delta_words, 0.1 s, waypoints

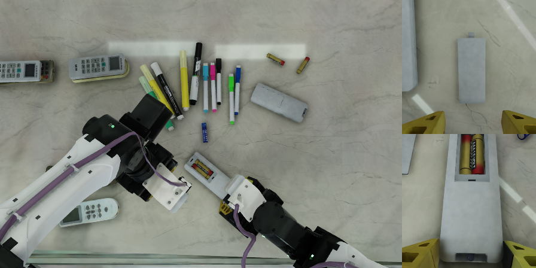R 57 833 35, -57 66 48, 64 0 77, 44. L -94 798 64, 24 95 -20, -62 -1 -78, 40. Camera 847, -1 98 20, 100 1 0

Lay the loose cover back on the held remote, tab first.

R down 1 near 1 tipaway 0 close 10 L right 1 down 5 near 1 tipnear 1 ccw 1 tipright 1 close 1
